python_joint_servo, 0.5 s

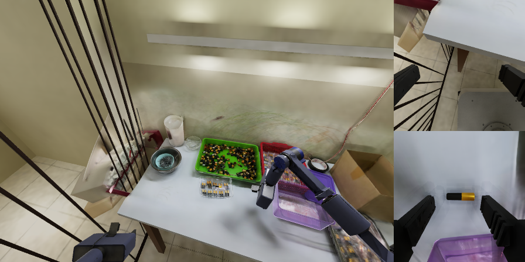R joints -42 66 56 -83 36 98 -35, 534 -311 20, 0 0 -100, 89 -45 0, 46. L joints 91 107 -62 -116 34 70 -19, 377 274 74, 60 -1 -80, 1 -100 2, 82. Base. Camera 173 -1 766, 75 -1 -66, 0 -100 1
right.servo_j([-0.726, 1.153, 0.969, -1.457, 0.630, 1.714, -0.614])
right.gripper.move(0.046)
left.servo_j([1.586, 1.861, -1.074, -2.019, 0.589, 1.226, -0.325])
left.gripper.move(0.082)
base.move(0.000, 0.000, 0.000)

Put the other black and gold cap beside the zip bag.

right.servo_j([-0.731, 1.158, 0.970, -1.445, 0.623, 1.701, -0.612])
